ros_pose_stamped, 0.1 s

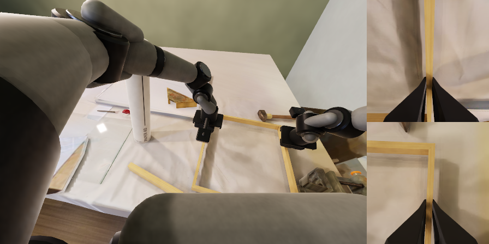R 402 -335 36, 40 -11 -91, -25 -97 1, 9. L 445 -38 37, -1 -1 -100, 29 96 -1, 9. Base. Camera 62 58 495, 70 -1 -71, 0 -100 1
right_pose: {position: {x: 0.4022, y: -0.3350, z: 0.0356}, orientation: {x: 0.970, y: -0.121, z: 0.210, w: 0.030}}
right_gripper: {position: 0.0093}
left_pose: {position: {x: 0.4453, y: -0.0377, z: 0.0374}, orientation: {x: -0.148, y: -0.989, z: 0.006, w: 0.004}}
left_gripper: {position: 0.0087}
base: {forward: 0.0000, left: 0.0000, turn_left: 0.000}

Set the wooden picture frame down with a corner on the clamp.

right_pose: {position: {x: 0.4058, y: -0.3364, z: 0.0695}, orientation: {x: 0.968, y: -0.121, z: 0.216, w: 0.031}}
right_gripper: {position: 0.0000}
left_pose: {position: {x: 0.4487, y: -0.0391, z: 0.0710}, orientation: {x: -0.148, y: -0.989, z: 0.007, w: -0.002}}
left_gripper: {position: 0.0000}
